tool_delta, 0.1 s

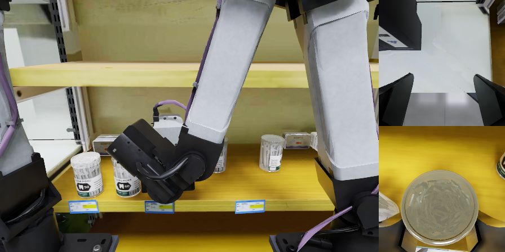R -51 268 453, -8 28 96, 100 -1 9, 56. L -499 68 436, 0 56 83, 100 0 0, 87. Camera 298, 0 30 95, 100 1 0

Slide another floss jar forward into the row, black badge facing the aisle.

R497500494502499500520 L500500500
